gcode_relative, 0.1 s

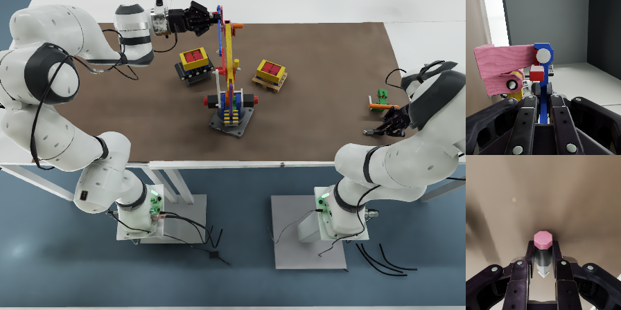R 264 -583 23, 2 35 -94, -100 4 0, 23. L 522 78 349, 4 -100 3, -7 3 100, 10. Camera -294 6 982, 42 2 -91, 1 -100 -2

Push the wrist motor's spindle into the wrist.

T1 G91 G1 X0.2 Y-0.1 Z11.5 A0.0 B0.0 C0.0 S0.0
T2 G91 G1 X0.0 Y0.0 Z0.0 A0.0 B0.0 C0.0 S0.0
